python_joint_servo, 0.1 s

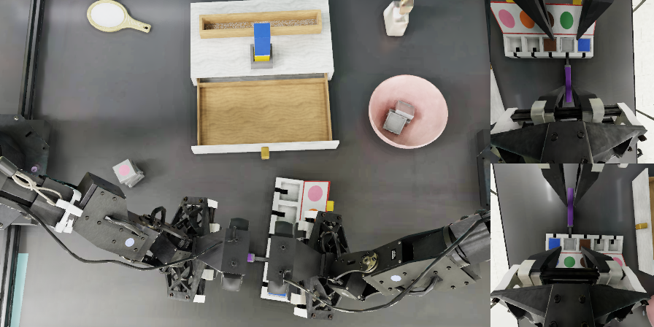R joints 26 15 29 -41 27 65, -139 -53 44, 9 50 -86, 99 -10 4, 44. L joints -21 15 31 18 22 -31, -131 61 26, -4 -40 -91, -100 9 0, 14. Camera -164 -9 804, 23 4 -97, 3 -100 -4
right.servo_j([0.459, 0.259, 0.507, -0.707, 0.463, 1.138])
right.gripper.move(0.044)
left.servo_j([-0.370, 0.262, 0.540, 0.308, 0.380, -0.535])
left.gripper.move(0.014)

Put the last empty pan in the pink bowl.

right.servo_j([0.459, 0.243, 0.494, -0.718, 0.454, 1.150])
right.gripper.move(0.045)
left.servo_j([-0.375, 0.236, 0.536, 0.296, 0.403, -0.519])
left.gripper.move(0.000)
